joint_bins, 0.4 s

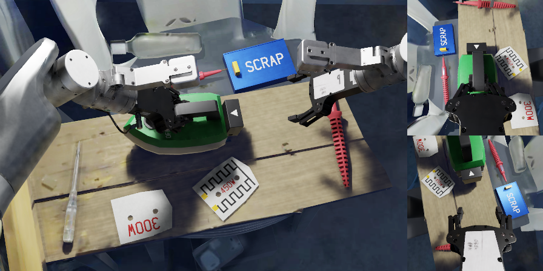R joints 46 54 -48 -85 22 26 65, 476 -184 174, 18 65 -74, 97 -25 2, 70. L joints -89 29 108 -70 -55 12 -54, 491 21 183, -3 -65 -76, -100 6 -1, 22. Camera 124 68 1119, 32 -7 -95, -22 -97 0

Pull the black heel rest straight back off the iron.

151 118 107 151 124 107 149 255 137 135 126 123 125 124 139 0
